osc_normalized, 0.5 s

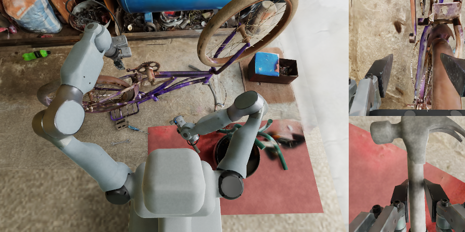R 356 -52 252, 32 10 -94, 53 -85 9, 19. L 613 265 651, 26 -3 -97, -94 -25 -24, 59. Camera 40 -8 1507, 30 0 -95, -2 -100 -1

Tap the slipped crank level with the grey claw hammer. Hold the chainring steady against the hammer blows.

[-0.135, 0.003, -0.421, 0.097, 0.112, -0.046, 1.00, -0.002, 0.003, -0.003, 0.000, 0.000, 0.000, -0.19]
